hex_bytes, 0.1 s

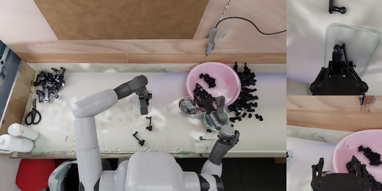R 365 930 400, -28 26 92, 96 2 28, 72. L 44 1060 426, 20 98 8, -98 20 -2, 23. Camera 1126, 2 92 39, 100 -2 0

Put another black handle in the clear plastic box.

8008008008008008000007FA80582B80F7E9800FFF
